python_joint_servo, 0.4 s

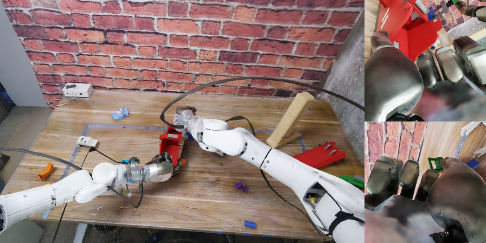R joints 0 -36 -70 -96 -83 16 33, 683 -15 168, 64 -29 -71, -48 -87 -8, 9, tips 4 -152 240, 3 -168 242, 12 -136 156, 36 -137 150, 50 -146 133. L joints 12 59 84 -98 132 10 17, 578 71 70, 96 -13 -25, -14 -99 0, 74, tips -50 130 231, -50 219 227, -16 150 130, 6 152 125, 21 163 111. Camera 35 -25 880, 68 4 -74, 7 -100 0
right.servo_j([0.008, -0.625, -1.218, -1.683, -1.453, 0.277, 0.567])
right.gripper.move(0.009)
right.move_thumb(0.004, -0.152, 0.240)
right.move_index(0.003, -0.168, 0.242)
right.move_middle(0.012, -0.136, 0.156)
right.move_ring(0.036, -0.137, 0.150)
right.move_little(0.050, -0.146, 0.133)
left.servo_j([0.206, 1.033, 1.460, -1.707, 2.307, 0.173, 0.299])
left.gripper.move(0.074)
left.move_thumb(-0.050, 0.130, 0.231)
left.move_index(-0.050, 0.219, 0.227)
left.move_middle(-0.016, 0.150, 0.130)
left.move_ring(0.006, 0.152, 0.125)
left.move_little(0.021, 0.163, 0.111)

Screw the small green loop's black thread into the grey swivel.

right.servo_j([0.010, -0.623, -1.217, -1.676, -1.453, 0.278, 0.563])
right.gripper.move(0.000)
left.servo_j([0.204, 1.034, 1.461, -1.708, 2.304, 0.167, 0.301])
left.gripper.move(0.030)
